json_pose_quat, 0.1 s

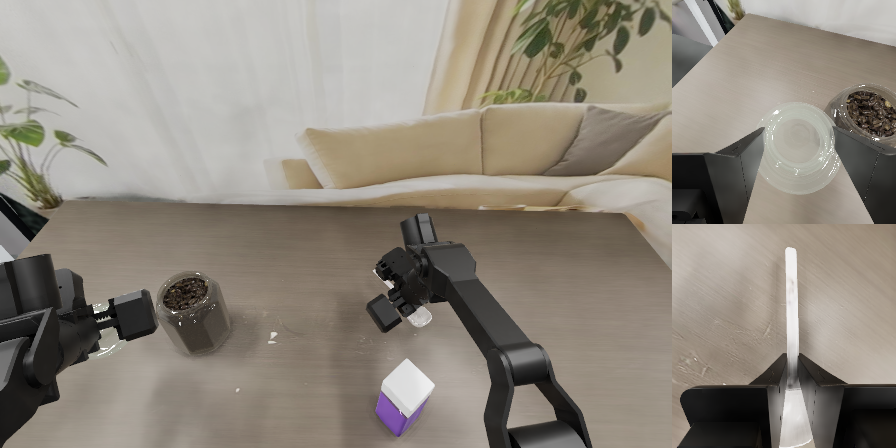R 536 -117 51, 35 6 -93, 58 -80 16, 7. L 373 384 196, 63 31 -72, 44 -90 -1, 57. Camera 106 17 686, 72 2 -70, 5 -100 2
{"right": {"position": [0.536, -0.117, 0.051], "rotation": [0.026, 0.931, 0.315, 0.180], "gripper": 0.007}, "left": {"position": [0.373, 0.384, 0.196], "rotation": [0.089, -0.903, -0.207, -0.367], "gripper": 0.057}}

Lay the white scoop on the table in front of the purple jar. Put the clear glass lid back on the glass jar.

{"right": {"rotation": [0.026, 0.931, 0.315, 0.181], "gripper": 0.000}, "left": {"position": [0.375, 0.382, 0.208], "rotation": [0.088, -0.902, -0.208, -0.367], "gripper": 0.047}}
